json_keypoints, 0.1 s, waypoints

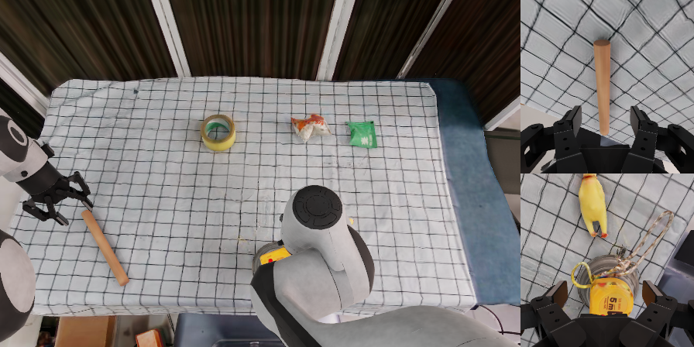R 370 -97 118, 1 -1 -100, -90 -43 -1, 85. L 435 451 110, -35 -29 -89, 64 -77 -1, 55. Camera 222 -25 866, 41 3 -91, 5 -100 -1
{"right": {"points": [368.8, -95.7, 237.7, 417.6, -74.0, 118.1, 323.3, -119.4, 117.2]}, "left": {"points": [477.5, 485.1, 217.3, 459.1, 422.0, 110.1, 410.9, 479.6, 110.8]}}

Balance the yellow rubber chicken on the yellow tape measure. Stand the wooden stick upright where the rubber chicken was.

{"right": {"points": [386.3, -119.8, 246.3, 432.2, -95.5, 126.1, 339.7, -144.4, 126.4]}, "left": {"points": [477.3, 488.8, 215.3, 459.2, 425.0, 108.4, 411.1, 482.9, 108.5]}}
